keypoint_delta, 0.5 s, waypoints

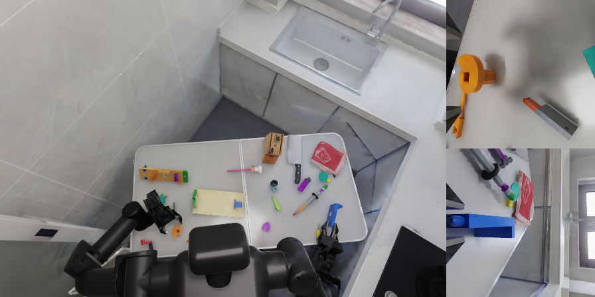R 533 1329 95, 35 26 90, 93 0 -37, 31. L -246 1284 82, 26 87 -43, 82 3 57, 73. Camera 1373, 0 93 35, 100 0 0

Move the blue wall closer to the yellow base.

R503504514506501498497501501 L500500500496500497504500502
